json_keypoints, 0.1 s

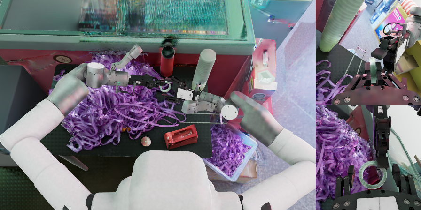R 453 -18 251, 39 91 -12, 61 -16 77, 61. L 472 6 261, 8 -96 -28, -79 -24 57, 9. Camera -18 34 1106, 42 -2 -91, 0 -100 2
{"right": {"points": [406.1, -128.0, 265.0, 427.6, -11.9, 219.2, 477.5, -24.8, 281.9]}, "left": {"points": [461.8, 121.0, 295.2, 460.3, 3.0, 269.2, 483.0, 9.8, 252.8]}}

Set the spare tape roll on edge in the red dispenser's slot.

{"right": {"points": [401.9, -136.9, 266.1, 421.6, -20.3, 218.0, 475.2, -34.1, 285.5]}, "left": {"points": [462.0, 121.1, 294.9, 463.8, 4.1, 266.7, 479.6, 8.8, 255.3]}}
